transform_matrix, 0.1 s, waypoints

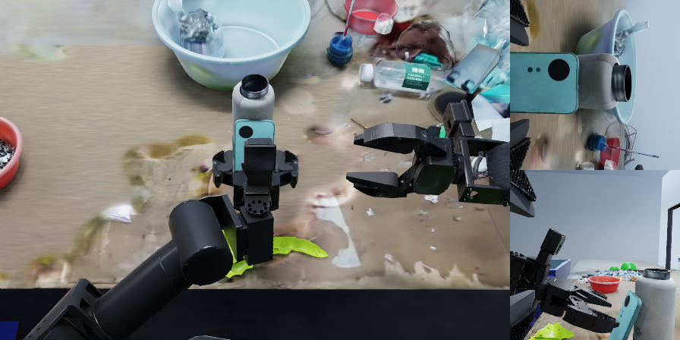R 492 -156 249, 15 99 -5, 2 -5 -100, 82. L 622 -18 112, 95 1 -32, 1 -100 1, 82. Camera 1 7 863, 60 -3 -80, -1 -100 3
right matrix: 0.988 0.020 0.153 0.492 -0.152 -0.049 0.987 -0.156 0.027 -0.999 -0.046 0.249; gripper: 0.082
left matrix: 0.318 0.011 0.948 0.622 0.009 -1.000 0.008 -0.018 0.948 0.006 -0.319 0.112; gripper: 0.082

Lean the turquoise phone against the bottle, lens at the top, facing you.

right matrix: 0.988 0.027 0.155 0.492 -0.154 -0.047 0.987 -0.155 0.034 -0.999 -0.042 0.248
left matrix: 0.321 0.002 0.947 0.591 0.005 -1.000 0.000 -0.017 0.947 0.004 -0.321 0.121
